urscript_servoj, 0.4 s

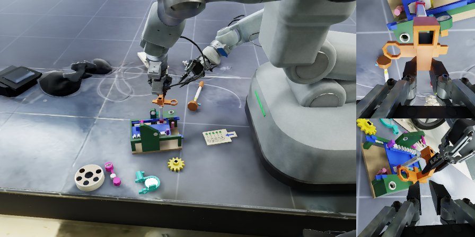R joints -99 67 28 105 -50 24 -13, 343 -139 199, 72 55 -42, 60 -18 78, 16. L joints -23 -85 101 -77 112 -29 -20, 420 -97 167, -4 -27 -96, 99 -12 0, 16. Camera 368 863 873, -1 -76 -65, -100 2 0
servoj([-1.7249, 1.1641, 0.4873, 1.8318, -0.8675, 0.4189, -0.2336]) # right
rq_move(215) # right
servoj([-0.4022, -1.4864, 1.7672, -1.3407, 1.9632, -0.4989, -0.3562]) # left
rq_move(215) # left

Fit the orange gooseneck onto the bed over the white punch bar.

servoj([-0.3638, -1.4843, 1.7471, -1.3168, 2.0059, -0.5152, -0.3632]) # left
rq_move(255) # left
